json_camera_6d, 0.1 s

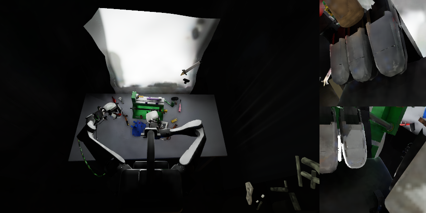R -59 131 1370, -39 39 84, 10 92 -38, 89, tips 34 133 70, 39 17 79, 26 76 4, 40 74 -8, 53 73 -26. L -322 70 1382, 91 39 13, 29 -85 44, 10, tips 37 -91 68, 36 -55 69, 20 -73 12, 33 -72 -2, 47 -71 -16. Camera 1301, 2 -51 -86
{"right": {"position": [-0.059, 0.131, 1.370], "rotation": [0.916, 0.062, 0.396, 0.101, 0.920, -0.379], "gripper": 0.089, "thumb": [0.034, 0.133, 0.070], "index": [0.039, 0.017, 0.079], "middle": [0.026, 0.076, 0.004], "ring": [0.040, 0.074, -0.008], "little": [0.053, 0.073, -0.026]}, "left": {"position": [-0.322, 0.070, 1.382], "rotation": [-0.285, 0.366, 0.886, 0.295, -0.846, 0.444], "gripper": 0.010, "thumb": [0.037, -0.091, 0.068], "index": [0.036, -0.055, 0.069], "middle": [0.020, -0.073, 0.012], "ring": [0.033, -0.072, -0.002], "little": [0.047, -0.071, -0.016]}}

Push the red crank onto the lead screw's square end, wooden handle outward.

{"right": {"position": [-0.059, 0.132, 1.370], "rotation": [0.916, 0.062, 0.396, 0.102, 0.920, -0.379], "gripper": 0.094, "thumb": [0.034, 0.132, 0.070], "index": [0.039, 0.017, 0.079], "middle": [0.026, 0.076, 0.004], "ring": [0.040, 0.074, -0.008], "little": [0.053, 0.073, -0.026]}, "left": {"position": [-0.343, 0.087, 1.377], "rotation": [-0.349, 0.321, 0.880, 0.353, -0.825, 0.441], "gripper": 0.000, "thumb": [0.037, -0.092, 0.068], "index": [0.036, -0.055, 0.069], "middle": [0.020, -0.073, 0.012], "ring": [0.033, -0.072, -0.002], "little": [0.047, -0.071, -0.016]}}
